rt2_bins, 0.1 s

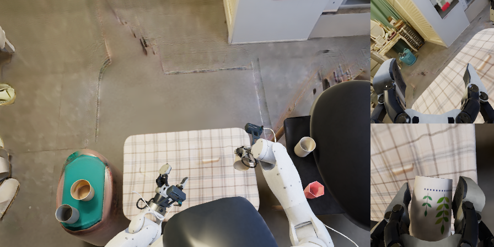R 461 -228 112, 31 20 -93, -25 -93 -28, 64. L 368 56 239, 84 -54 4, -41 -69 -60, 94. Camera 58 41 1375, 41 -2 -91, -7 -100 -1

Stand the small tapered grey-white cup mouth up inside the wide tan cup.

0 129 139 129 133 129 127 130 130 125 124 125 132 129 65
